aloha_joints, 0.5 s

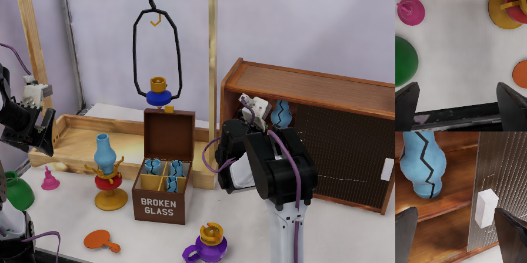R joints 33 106 53 64 61 -11, 453 -185 217, 89 -46 8, -46 -89 1, 75. L joints 31 61 64 -63 24 27, 220 372 213, 58 -13 -80, -9 -99 10, 74. Camera -545 -301 884, 79 26 -55, 31 -95 0
[0.535, 1.071, 1.111, -1.104, 0.424, 0.479, 0.86, 0.581, 1.847, 0.923, 1.123, 1.060, -0.187, 0.87]

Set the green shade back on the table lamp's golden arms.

[0.882, 0.957, 0.831, -0.805, 0.648, 0.667, 0.86, 0.581, 1.847, 0.923, 1.123, 1.060, -0.187, 0.86]
